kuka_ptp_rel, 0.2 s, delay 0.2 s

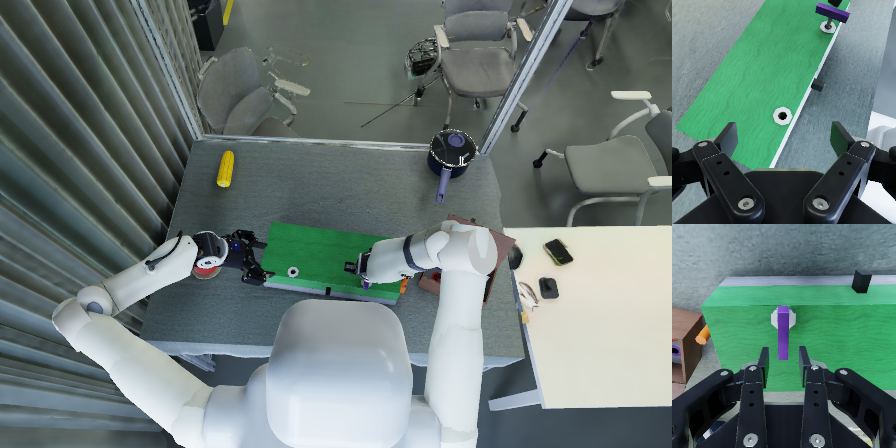R joints -113 -7 143 -105 81 -34 10, 395 -98 200, 26 -2 -96, 11 99 1, 32. L joints -75 60 -90 -106 -11 -22 -39, 395 175 259, 22 -58 -79, -94 -35 0, 86. Camera -22 -19 1273, 47 2 -88, 5 -100 1

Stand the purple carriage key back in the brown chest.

R: PTP_REL {A1 0.84, A2 0.34, A3 0.36, A4 0.36, A5 0.08, A6 0.48, A7 0.51}
R: GRIP(32.2)
L: GRIP(86.1)
